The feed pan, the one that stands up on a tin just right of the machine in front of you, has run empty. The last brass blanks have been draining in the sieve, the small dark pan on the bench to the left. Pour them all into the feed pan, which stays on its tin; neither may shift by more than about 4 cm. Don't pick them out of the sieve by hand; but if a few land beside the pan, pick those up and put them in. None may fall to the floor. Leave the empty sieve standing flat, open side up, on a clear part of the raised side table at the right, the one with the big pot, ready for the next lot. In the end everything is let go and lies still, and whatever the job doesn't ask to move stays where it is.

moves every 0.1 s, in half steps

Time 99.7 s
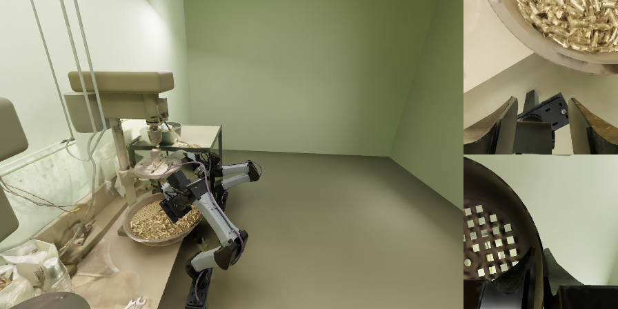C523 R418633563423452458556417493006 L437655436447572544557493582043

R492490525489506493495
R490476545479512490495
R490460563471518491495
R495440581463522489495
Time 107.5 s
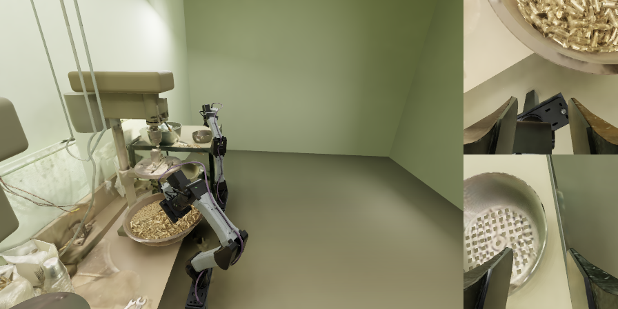C523 R456623679511538592596521480045 L437655436447572544557493582043

R495512509
R495516507
R495516507
R495516507
R495516507
R495516507
R495516507
R497514506
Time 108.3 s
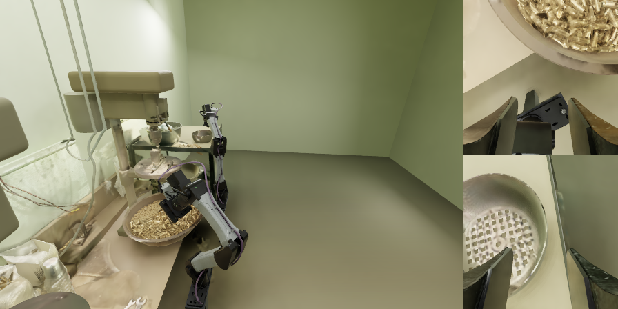C523 R456624680511539592596521480045 L437655436447572544557493582043

R496512504
R498508502
R498506500
hold
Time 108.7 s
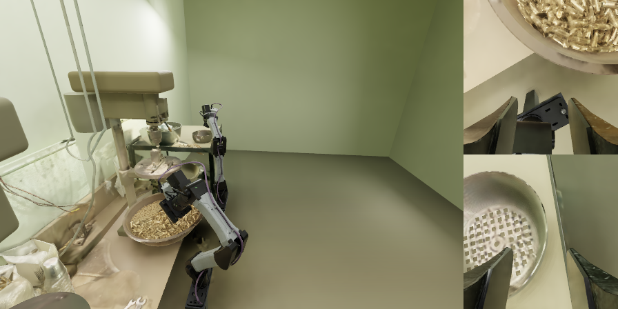C523 R456625680511540591596520480045 L437655436447572544557493582043

hold
hold
hold
hold
hold
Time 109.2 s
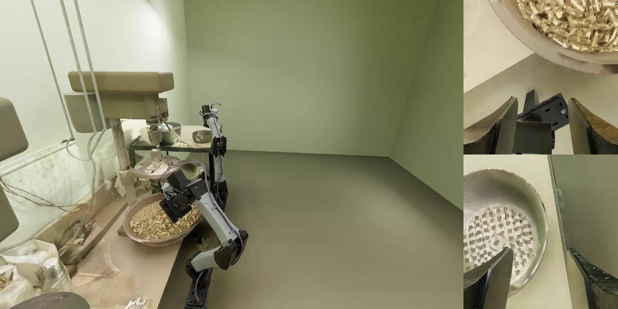C523 R455626680511540591596520480045 L437655436447572544557493582043

hold
hold
hold
hold
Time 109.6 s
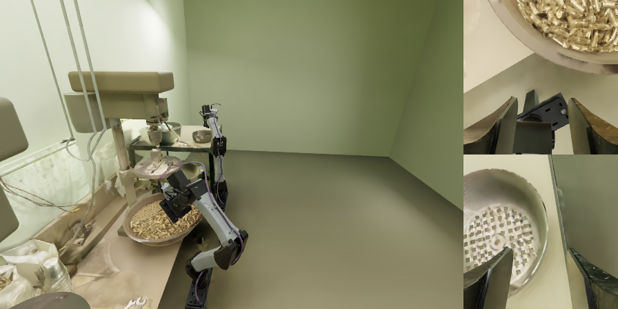C523 R455626680510540591596520480045 L437655436447572544557493582043

hold
hold
hold
hold
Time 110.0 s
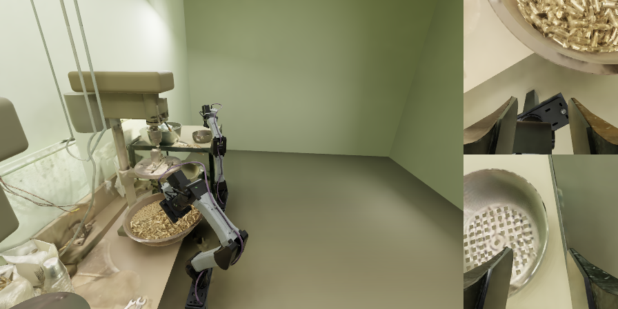C523 R455626680510540591596520480045 L437655436447572544557493582043

hold
hold
hold
hold
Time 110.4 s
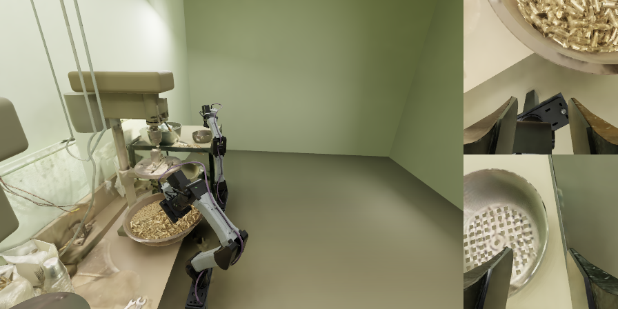C523 R455626680510540591596520480045 L437655436447572544557493582043

done
